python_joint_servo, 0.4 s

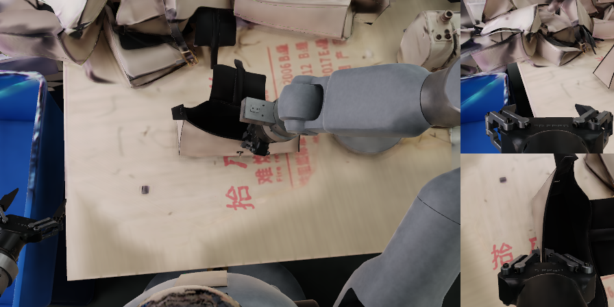R joints -127 -62 57 114 86 -17 -10, 377 -91 117, 6 34 -94, 98 -19 0, 9. L joints 129 -71 -73 -136 -27 30 32, 295 331 162, 76 -24 -60, -30 -95 1, 102. Camera 83 -38 1264, 23 -2 -97, -9 -100 0
right.servo_j([-2.213, -1.083, 0.993, 1.992, 1.506, -0.304, -0.176])
right.gripper.move(0.009)
left.servo_j([2.259, -1.232, -1.272, -2.370, -0.468, 0.530, 0.555])
left.gripper.move(0.102)

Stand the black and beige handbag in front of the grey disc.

right.servo_j([-2.118, -1.022, 0.953, 2.058, 1.464, -0.311, -0.222])
right.gripper.move(0.000)
